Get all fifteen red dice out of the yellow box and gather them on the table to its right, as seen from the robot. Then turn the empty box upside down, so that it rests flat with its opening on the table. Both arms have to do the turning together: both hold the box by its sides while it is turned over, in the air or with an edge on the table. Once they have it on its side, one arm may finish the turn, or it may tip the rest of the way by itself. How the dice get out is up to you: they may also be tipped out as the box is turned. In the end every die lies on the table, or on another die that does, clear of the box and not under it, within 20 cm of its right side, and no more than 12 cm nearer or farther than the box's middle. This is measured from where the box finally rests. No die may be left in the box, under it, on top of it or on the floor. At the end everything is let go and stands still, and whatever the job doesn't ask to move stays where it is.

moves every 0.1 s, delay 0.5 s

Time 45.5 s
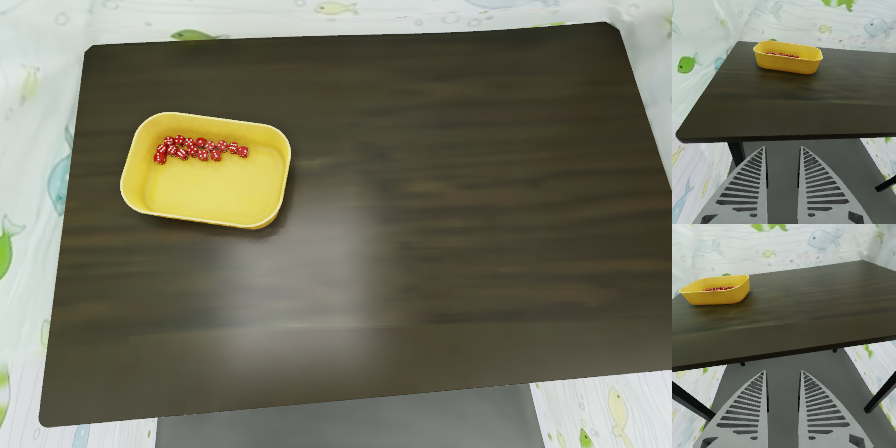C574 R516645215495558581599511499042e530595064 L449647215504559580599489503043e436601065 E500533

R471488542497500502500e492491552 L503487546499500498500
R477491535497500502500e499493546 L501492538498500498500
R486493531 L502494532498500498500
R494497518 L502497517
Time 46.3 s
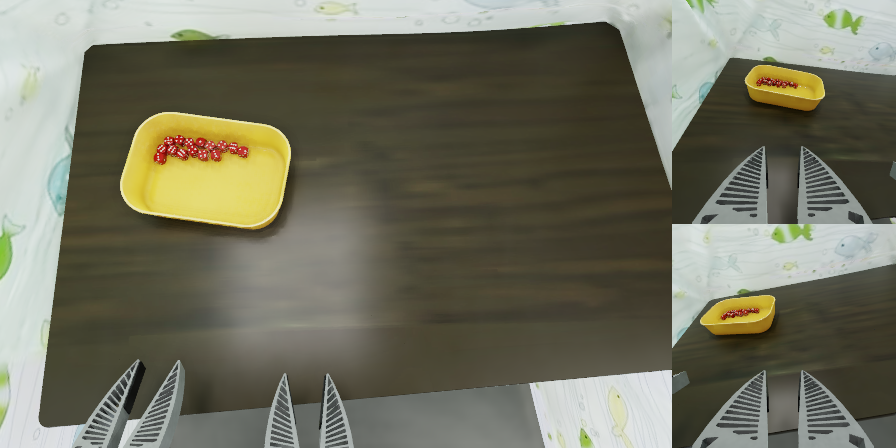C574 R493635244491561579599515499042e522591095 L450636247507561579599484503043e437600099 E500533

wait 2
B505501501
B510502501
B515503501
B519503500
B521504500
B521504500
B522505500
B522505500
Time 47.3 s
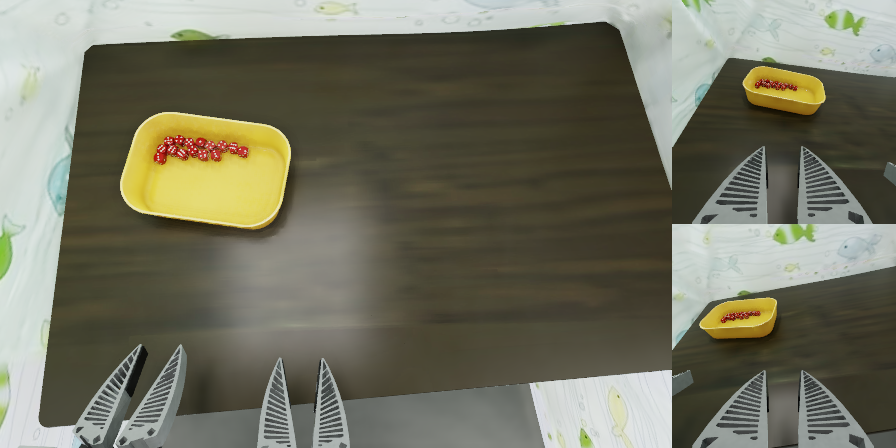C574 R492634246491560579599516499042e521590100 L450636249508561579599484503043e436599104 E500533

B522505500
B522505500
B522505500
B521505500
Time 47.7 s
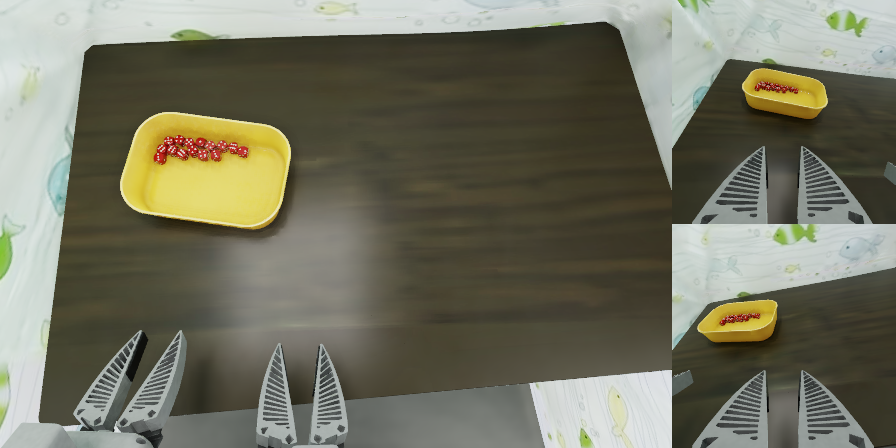C574 R491634251491560579599516499042e520590104 L449636254508561579599484503043e436599108 E500533

B521505500
B521505500
B522505500
B522504500
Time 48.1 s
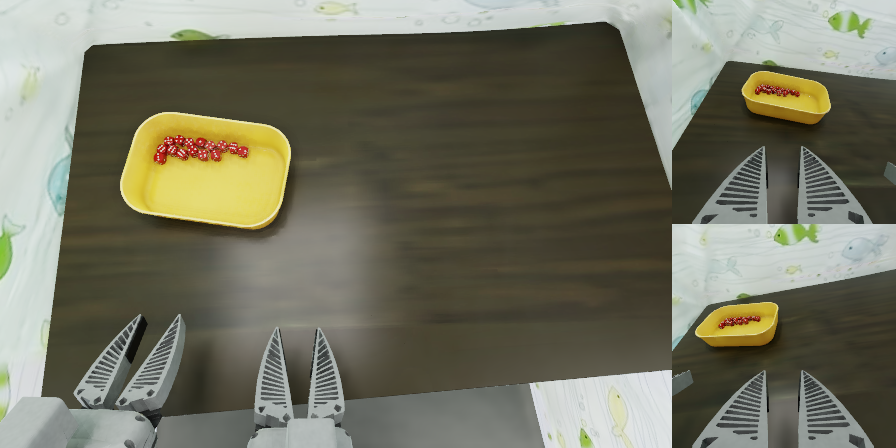C574 R490634256491560579599516499042e520590109 L448636259508561579599484503043e435599113 E500533

B522504500
B522504500
B522505500
B522505500
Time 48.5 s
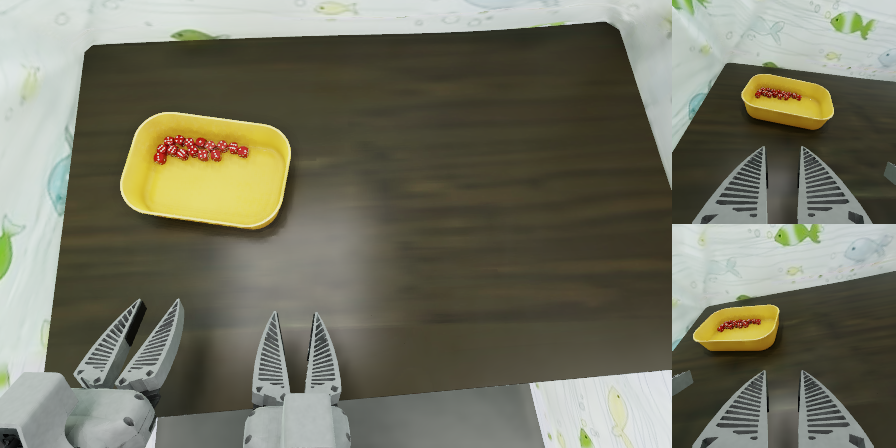C574 R489634261491560579599516499042e519590114 L447636263508561579599484503043e434599117 E500533

B522505500
B522505500
B521505500
B521505500
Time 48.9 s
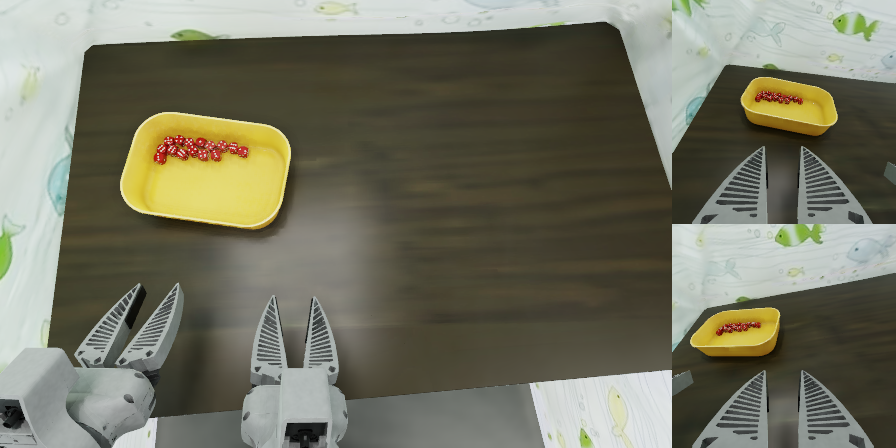C574 R489634266491560579599516499042e518590118 L447636268508561579599484503043e433599122 E500533

B521505500
B522505500
B522505500
B522505500
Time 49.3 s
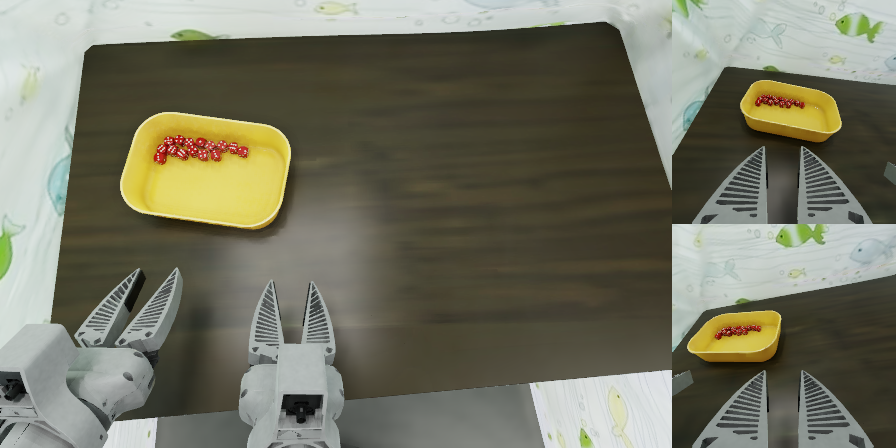C574 R488634270491560579599516499042e517590123 L446636273508561579599484503043e432599127 E500533

B522505500
B522505500
B522505500
B522504500
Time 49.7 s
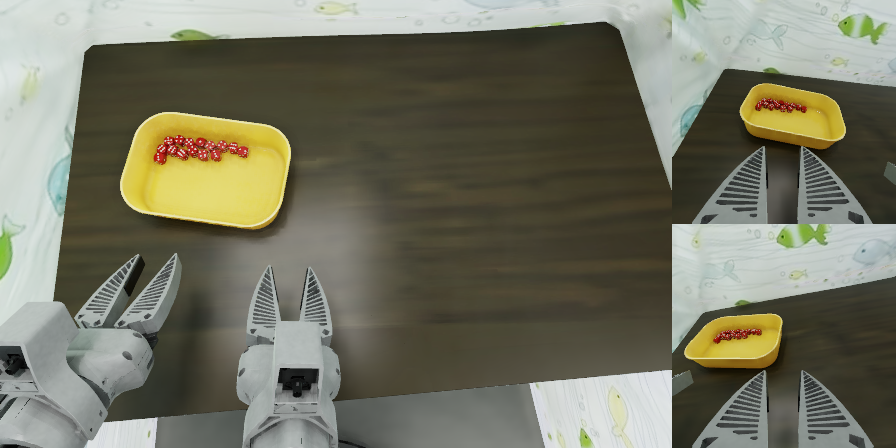C574 R487634275491560579599516499042e516590128 L445636278508561579599484503043e431599132 E500533

B522504500
B521504500
B521505500
B521505500
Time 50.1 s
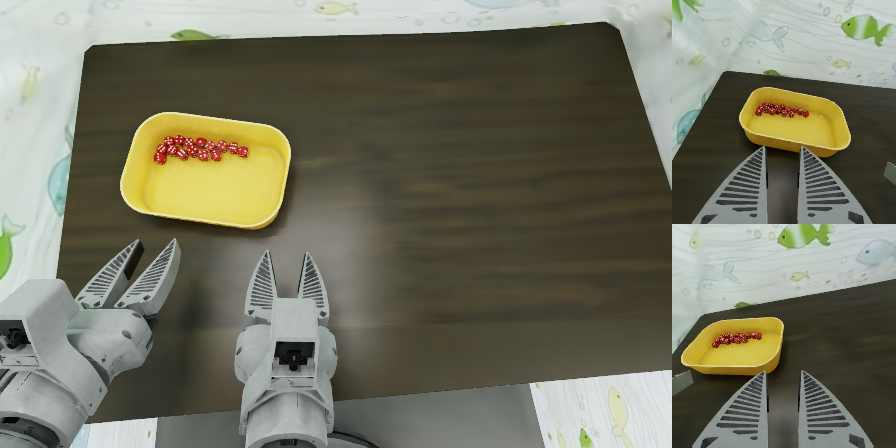C574 R486634280491560579599516499042e515590133 L444636283508561579599484503043e430599137 E500533

B521505500
B522505500
B522505500
B522505500
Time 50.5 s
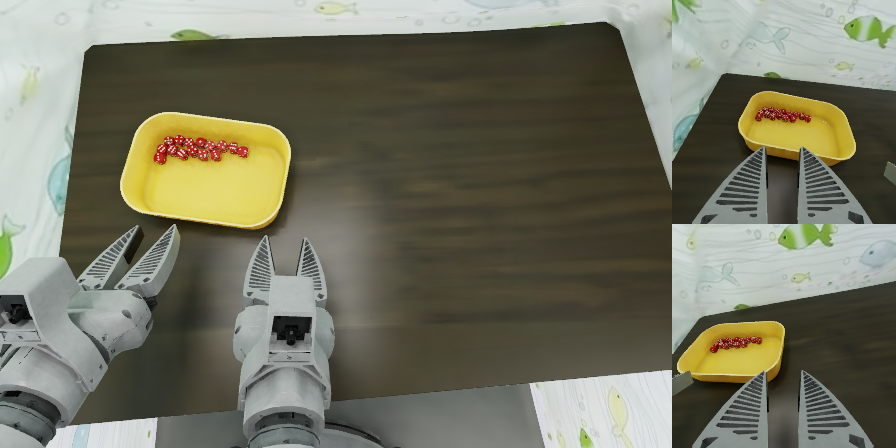C574 R485634285491560579599516499042e514590138 L443636288508561579599484503043e429599142 E500533

B522505500
B522505500
B522505500
B522505500
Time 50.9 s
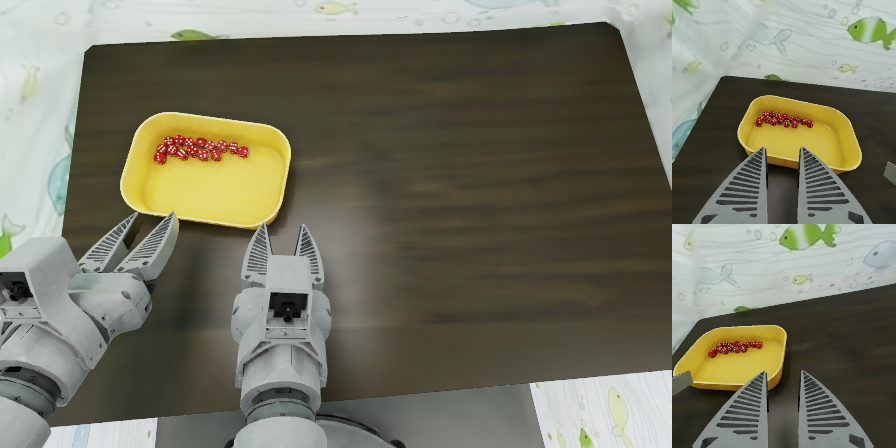C574 R484634290491560579599516499042e513590143 L442636292508561579599484503043e428599146 E500533

B517504500
B512503500
B507502500
hold
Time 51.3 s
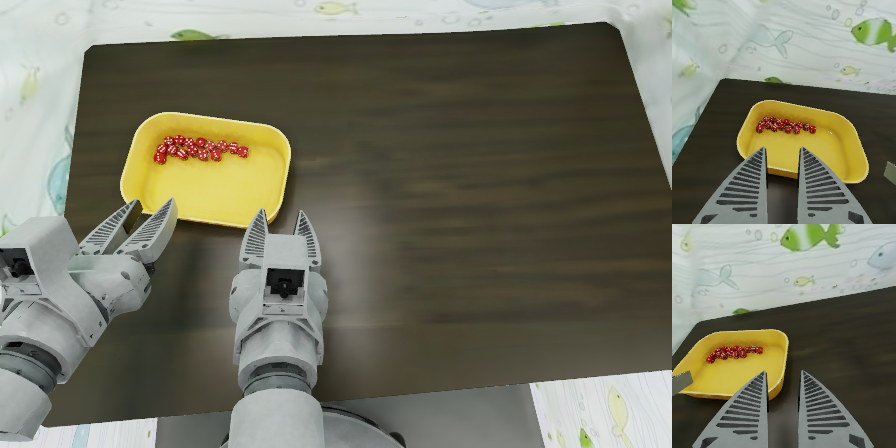C574 R483634295491560579599516499042e512590147 L441636297508561579599484503043e428599151 E500533

hold
hold
hold
R500504508497500501500
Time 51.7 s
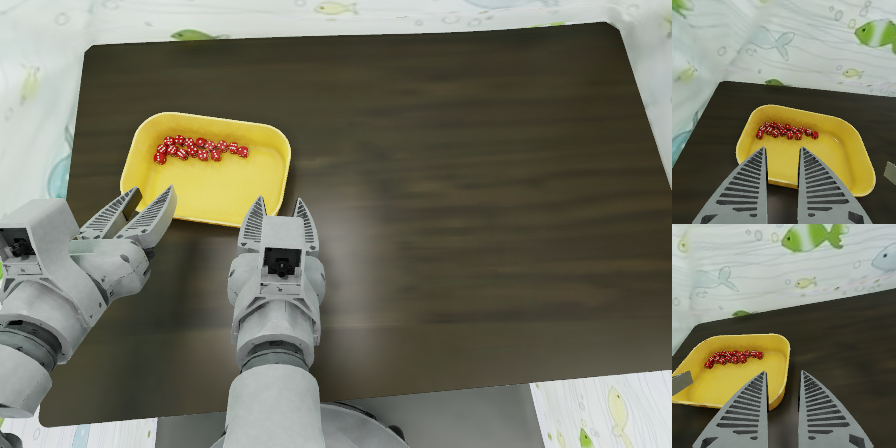C574 R482634298491560579599516499042e512590151 L440636301508561579599484503043e427599155 E500533

R500508516494501501500
R498513522492501501500
R496514526491502502500e503482545
R496517526491502501500e508480547
R504516529492502500500
R503517524492502500500
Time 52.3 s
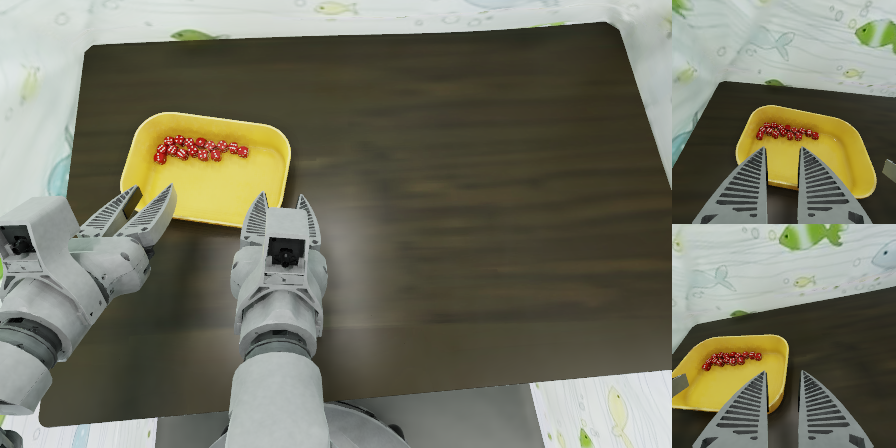C574 R484636301492563577599516497042e511587157 L440636301508561579599484503043e427599155 E500533

R498515520493502501500
R495513516495501501500e508478532
R496512513496501501500e510479529
R507510512497501499500
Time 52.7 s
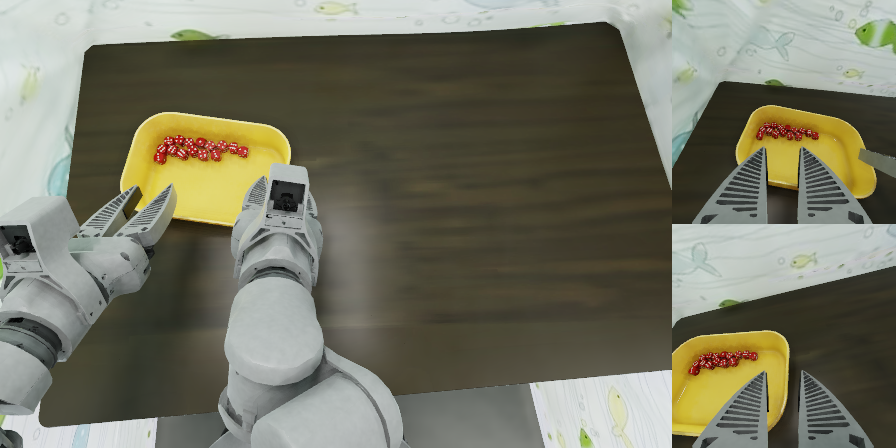C574 R483645310492573568598518492042e511580172 L440636301508561579599484503043e427599155 E500533

R504507509497501500500
R501503505
R500500502
R498500500
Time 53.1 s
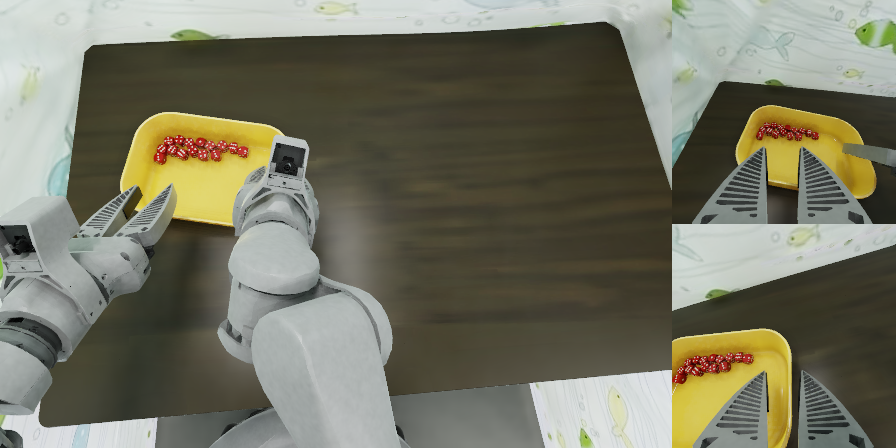C574 R481651316492578561597519488042e512570185 L440636301508561579599484503043e427599155 E500533

hold
hold
R499500500500500500460
R500500500500500500460
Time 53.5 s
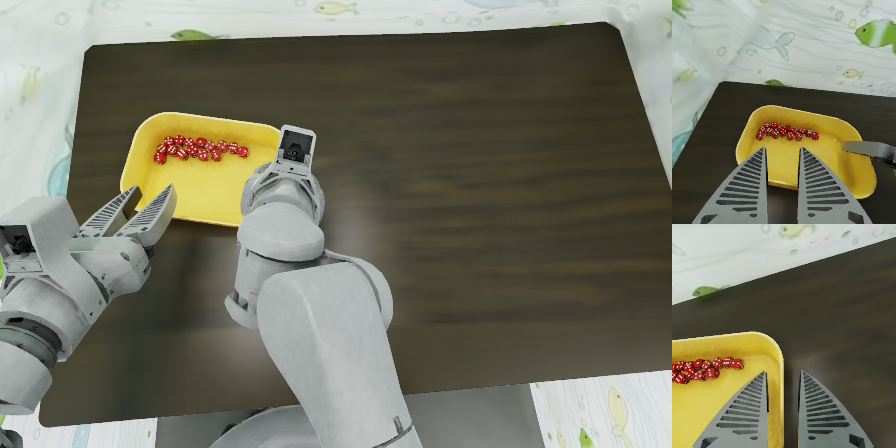C574 R482653318493580560597518487042e514565190 L440636301508561579599484503043e427599155 E500533

R500500500500500500476
hold
hold
hold
R506500500500499500496
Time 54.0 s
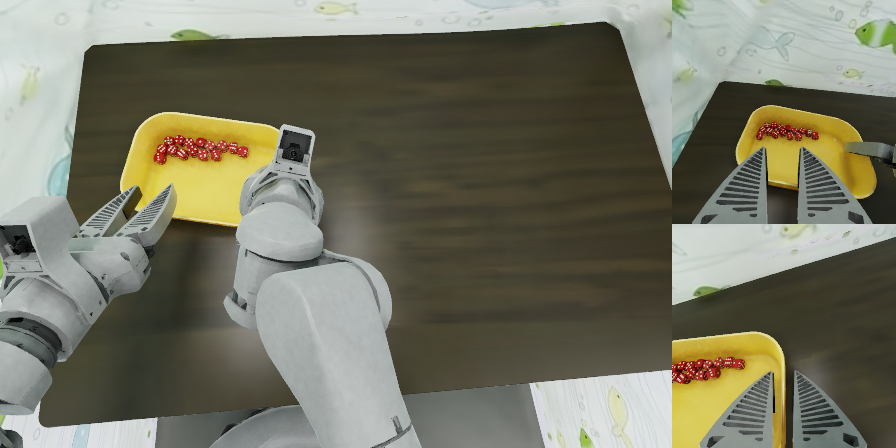C574 R482653318493580560597519487004e514565190 L440636301508561579599484503043e427599155 E500533

R512499500500498500496
R519501499500496500496
R522503499500496499496
R527504499500496499496
R527503499499495499496e527516501
R528503498499495499496e528514502
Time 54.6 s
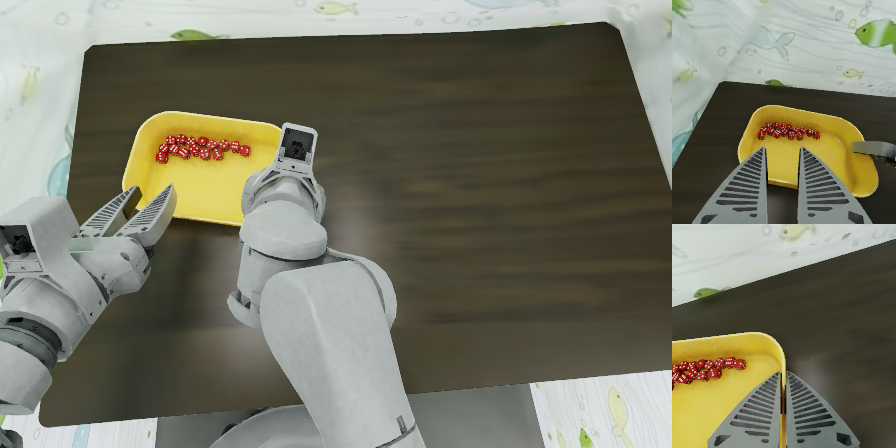C574 R484652319492580560597519488004e515567190 L440636301508561579599484503043e427599155 E500533

R535501502500496498496
R525501501500497499496 L503504507497501500500
R518503498500497499496 L505509514493502499500
R508503497 L507512520491502499500
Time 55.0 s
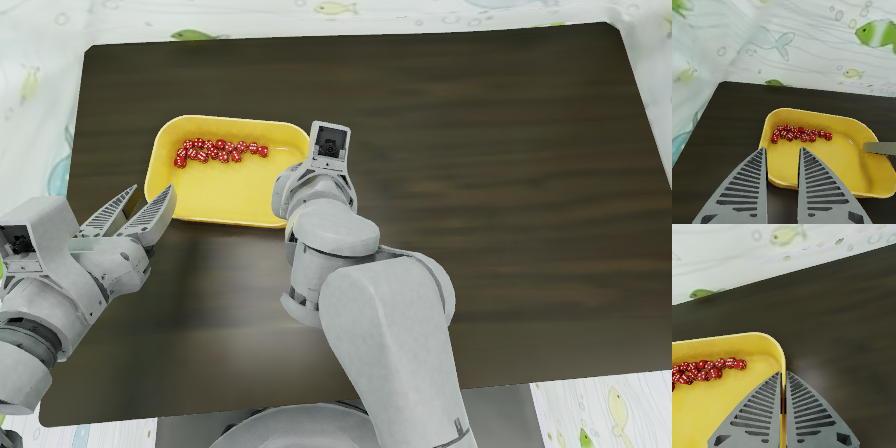C574 R491653319487580559598520494004e522572190 L440636301508561579599484503043e427599155 E500533

R503503497 L508514524490502499500
R499503497 L507516523490502499500
R498503497 L505517522491502499500
R498502498 L504517519492502499500
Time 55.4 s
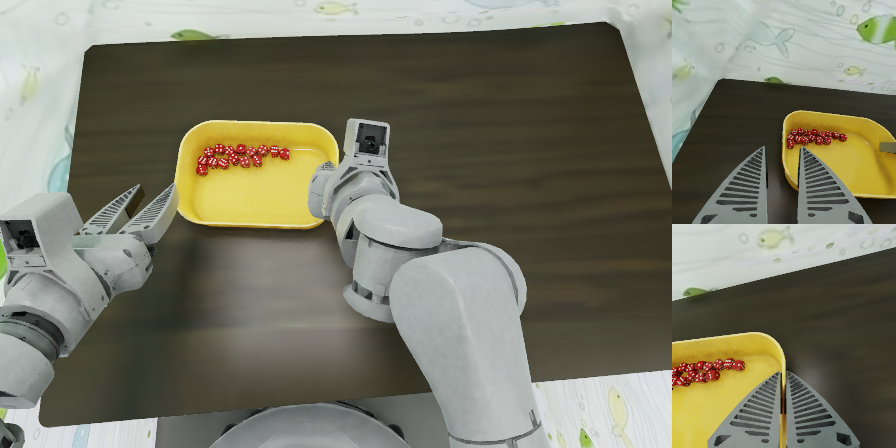C574 R502652320486580559598519498004e529575191 L441639303509565576599483503043e427597161 E500533

R499502498 L504515518493502499500
R499501499 L503511516494501500500
L503510514495501500500
L502507512
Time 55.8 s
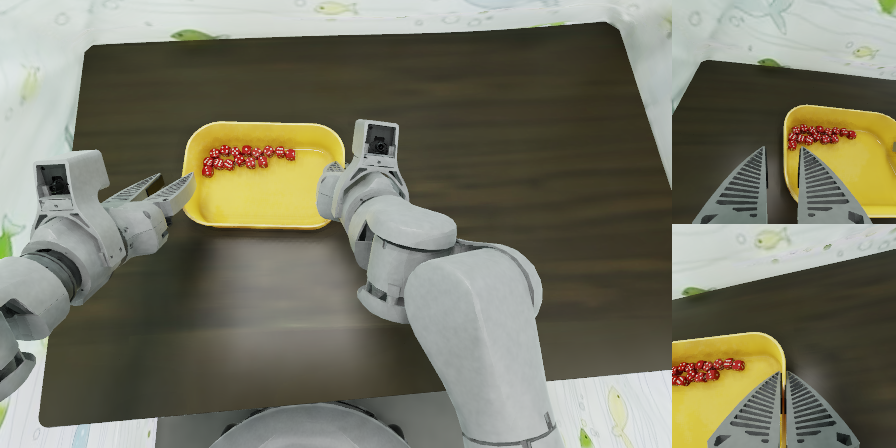C574 R503653320486580559598518499004e531576191 L444647310512575565598482503043e425589176 E500533

L501504510498501500500
L500501506e494490508
L499497505
L497498503
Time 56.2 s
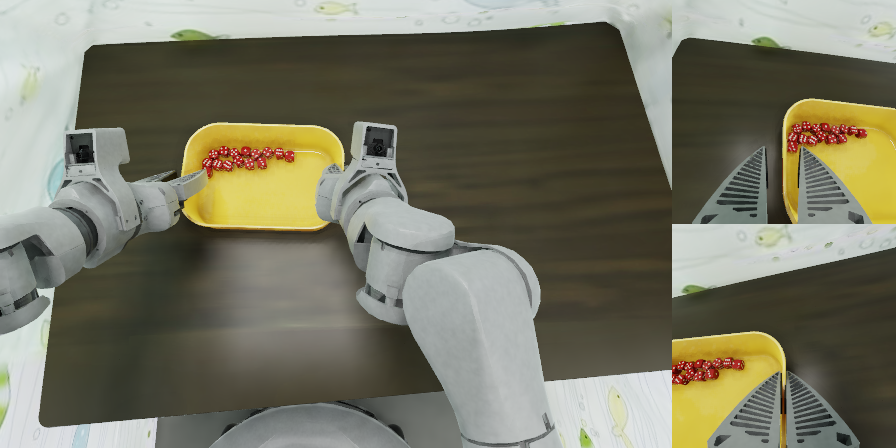C574 R503653319486580559598518499004e531576190 L446654315514581556598481503043e424580187 E500533

L499499502
L499498502
L500499502
hold
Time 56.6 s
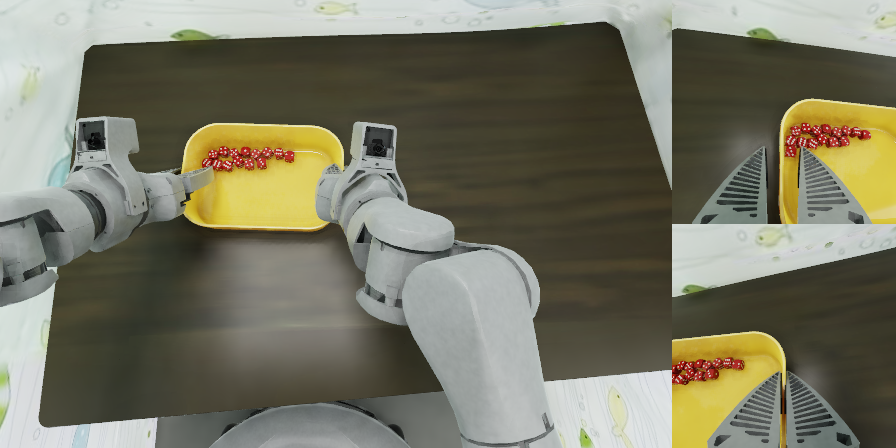C574 R502653319486580558598518499004e531576190 L446656316514583554598481503043e423576191 E500533

hold
hold
hold
L500500500500500500460
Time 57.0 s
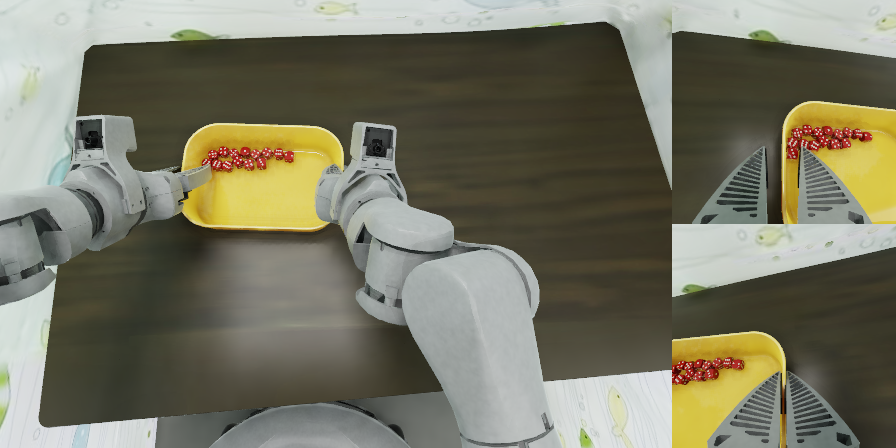C574 R502653319486580558598518499004e531576190 L446655317514582555598481503043e423576191 E500533

L501500500500500500460
L501500500500500500476
hold
hold
hold
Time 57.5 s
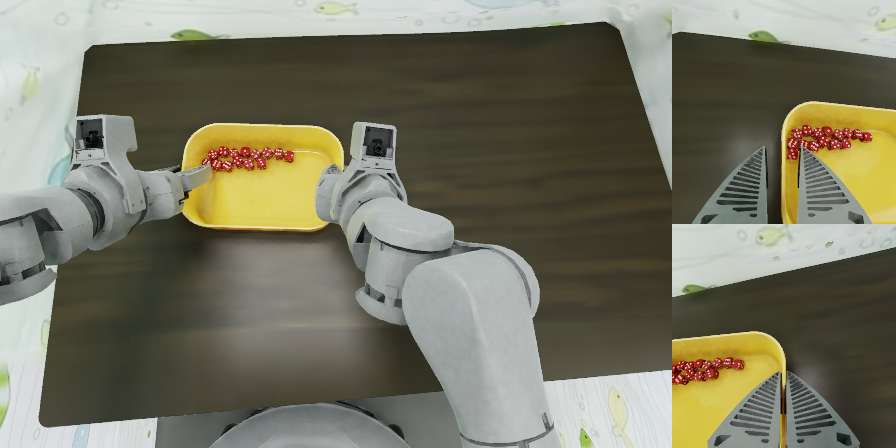C574 R502653319486580558598518499004e531576190 L446655317514582555598481502025e423576191 E500533

R501500500500500500509
hold
hold
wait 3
R501497500 L500495500501500501497
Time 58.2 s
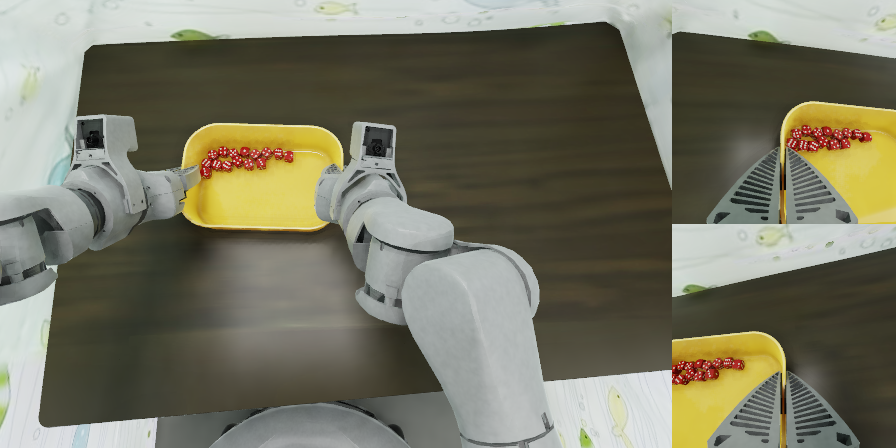C574 R502653319486580558598518499004e531576190 L446655317514582555598481502004e423576191 E500533

R501494500500500502500 L501491500
R503493499500500503500 L503488499502500502497
R504493498500500504500 L504487498503501503497
R506494497499500506500 L506482497504501506497
R508495496499499508500 L508479496505500508497
R513495496500499510500 L515473496508501510497
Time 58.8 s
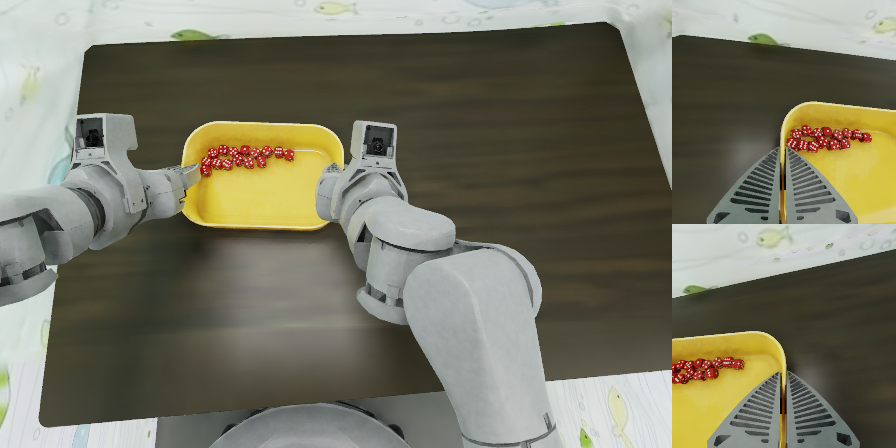C574 R503651320485580559598519500004e531576190 L446653318514582556598482502004e423577190 E500533

R516495495500499512500 L520469495509502512497
R519497494500499513500 L524469494509502512497
R521497494500499513500 L526471494509502511497
R523500494500498512500 L529474494509503511497
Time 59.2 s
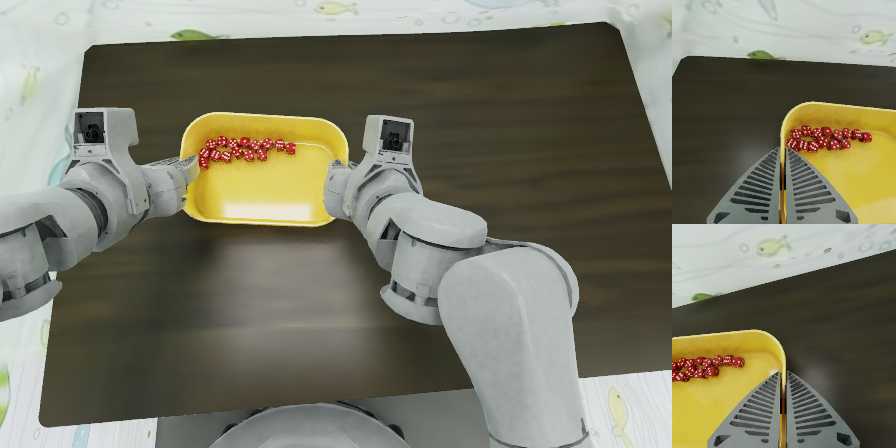C574 R504648319478578558596526500004e535577190 L448645318508579561599490501004e427580188 E500533

R524500495500498512500 L531475495509503511497
R527501496499499512500 L535477496508504511497
R529501497499499511500 L538476497508504511497e512500498
R529498499500499508500e530491504 L537480498509504508497
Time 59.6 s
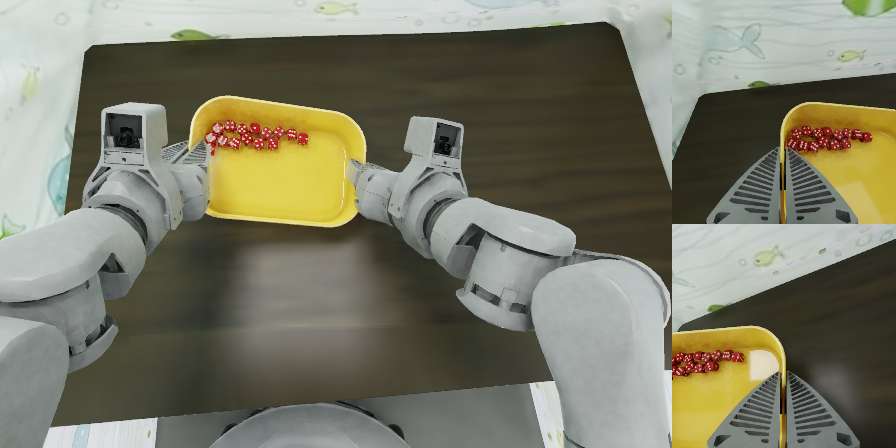C574 R510645318464573558590543503004e544580189 L456632317496570571600508498004e435585183 E500533

R529497499500499506500e527490504 L533485498510505505497
R529495498500498503500 L529491497511506502497
R527494498500498500500 L525494496512507500497
R526494496500497498500 L523496494514508500497
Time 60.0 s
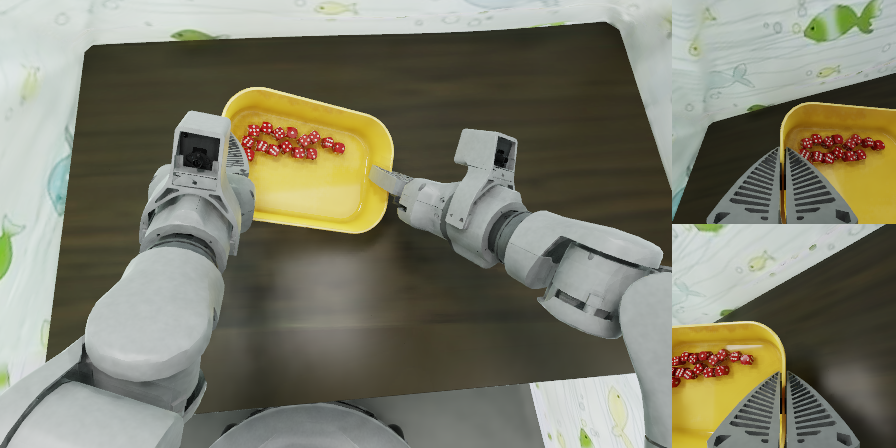C574 R519646315450566556582557505004e555579189 L468622316488559580597526496004e440587179 E500533

R525496494500497498500 L523497493515508500497
R524497494500497498500 L521498493515508500497
R522497493500498498500 L519499492514508500497
R519498494500498497500 L516501492513507500497
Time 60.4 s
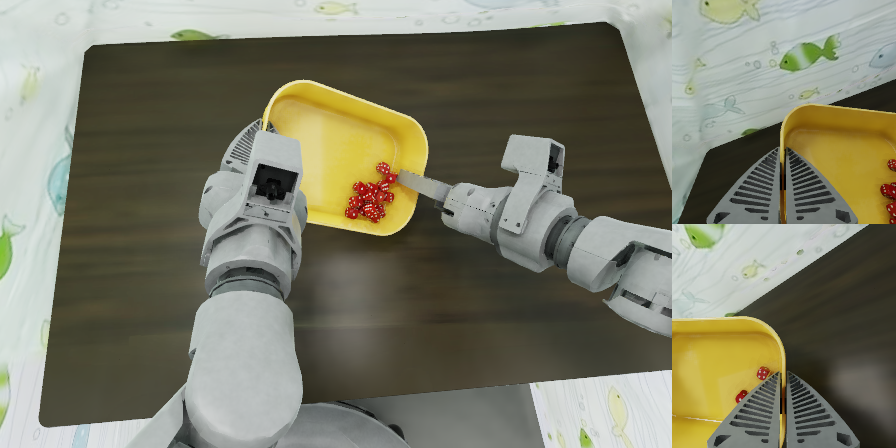C574 R529644314446564554579561507004e564576191 L481616316492545589595531492004e440590174 E500533

R517499494501498497500 L514502493512507499497
R515500494501498497500 L512503493512507499497
R514500494501499496500 L511503493512506499497
R512502494500499496500 L509505493512506499497
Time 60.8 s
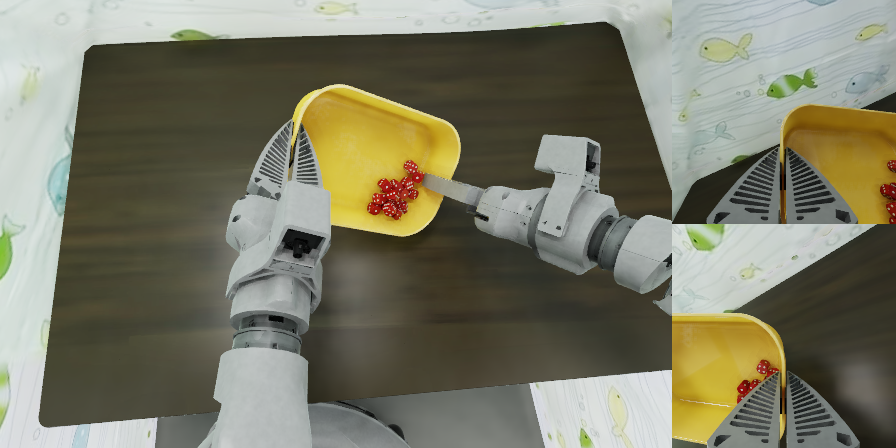C574 R538643311445566551580559511004e570574191 L491613314503525597594533489004e434595166 E500533

R511501494500499496500 L508505494511506499497
R510502494500499495500 L506506494511506498497
R508502495501499495500e511502492 L505506494511506498497
R506502495501499495500e511502491 L503506494510505498497
